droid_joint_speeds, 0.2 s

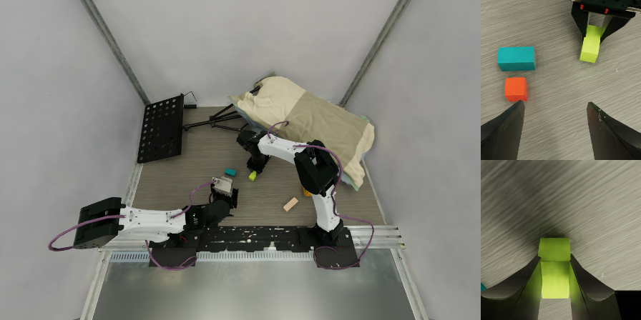R joints 41 121 89 -56 10 77, 293 -39 22, 13 -11 -99, -58 -82 1, 24. L joints -78 63 16 21 -53 -23, 181 70 108, 89 -36 -27, -37 -93 2, 55. Camera -110 12 854, 49 2 -87, -1 -100 -3

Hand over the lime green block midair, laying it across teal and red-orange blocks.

[0.03, -0.14, 0.26, -0.42, 0.00, 0.03, 1.00, -0.06, 0.05, 0.07, -0.02, -0.07, -0.03, 0.36]
